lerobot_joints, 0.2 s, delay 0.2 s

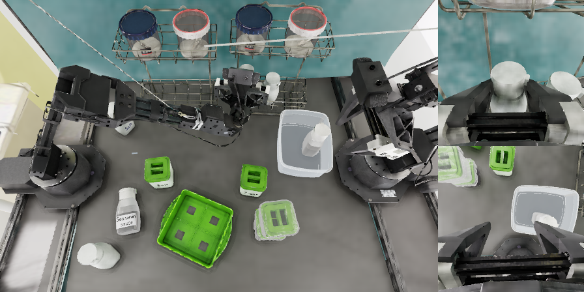R joints 12 -47 36 -5 77 12, -19 -260 269, 0 42 -91, 100 -1 -1, 62. L joints 7 40 -9 95 69 -121, 258 -84 160, 96 -24 -12, -24 -97 3, 39. Camera -258 -1 701, 45 0 -89, -2 -100 -1
{"right_j1.pos": 11.8, "right_j2.pos": -46.6, "right_j3.pos": 35.8, "right_j4.pos": -5.1, "right_j5.pos": 76.8, "right_j6.pos": 12.1, "right_grip.pos": 99, "left_j1.pos": 6.5, "left_j2.pos": 40.0, "left_j3.pos": -9.1, "left_j4.pos": 95.2, "left_j5.pos": 69.2, "left_j6.pos": -121.2, "left_grip.pos": 63}

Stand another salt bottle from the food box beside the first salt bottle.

{"right_j1.pos": 11.8, "right_j2.pos": -46.6, "right_j3.pos": 35.8, "right_j4.pos": -5.1, "right_j5.pos": 76.8, "right_j6.pos": 12.1, "right_grip.pos": 100, "left_j1.pos": 6.3, "left_j2.pos": 41.2, "left_j3.pos": -8.4, "left_j4.pos": 95.4, "left_j5.pos": 69.0, "left_j6.pos": -120.6, "left_grip.pos": 42}
